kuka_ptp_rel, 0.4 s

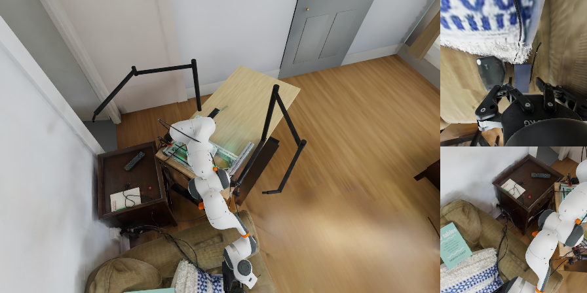R joints 49 88 11 -50 -20 137 -64, 411 603 42, 2 0 -100, -79 -61 -2, 64. Camera 583 586 1640, -46 -31 -83, -57 83 0

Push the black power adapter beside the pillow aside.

PTP_REL {A1 0.45, A2 0.67, A3 -0.93, A4 0.84, A5 1.49, A6 0.10, A7 -0.35}
GRIP(55.7)
